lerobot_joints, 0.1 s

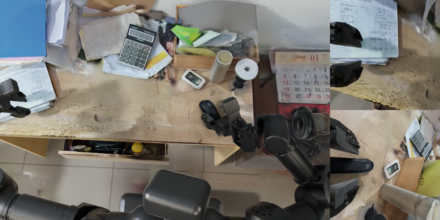R joints -33 -54 21 -131 -111 66 -53, 446 -144 54, 62 34 -70, 48 -87 0, 63. L joints 72 103 64 -51 30 -6 -78, 441 628 36, 22 -28 -93, -90 -42 -9, 35. Camera 69 39 1147, 32 1 -95, 4 -100 0
{"right_j1.pos": -32.8, "right_j2.pos": -54.2, "right_j3.pos": 20.5, "right_j4.pos": -130.6, "right_j5.pos": -111.2, "right_j6.pos": 65.5, "right_j7.pos": -53.0, "right_grip.pos": 77, "left_j1.pos": 71.9, "left_j2.pos": 102.7, "left_j3.pos": 64.4, "left_j4.pos": -51.4, "left_j5.pos": 29.7, "left_j6.pos": -6.3, "left_j7.pos": -78.5, "left_grip.pos": 43}

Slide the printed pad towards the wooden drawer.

{"right_j1.pos": -32.4, "right_j2.pos": -53.6, "right_j3.pos": 20.9, "right_j4.pos": -130.2, "right_j5.pos": -110.0, "right_j6.pos": 65.6, "right_j7.pos": -52.2, "right_grip.pos": 75, "left_j1.pos": 72.6, "left_j2.pos": 102.8, "left_j3.pos": 64.3, "left_j4.pos": -51.0, "left_j5.pos": 30.2, "left_j6.pos": -6.9, "left_j7.pos": -77.9, "left_grip.pos": 41}
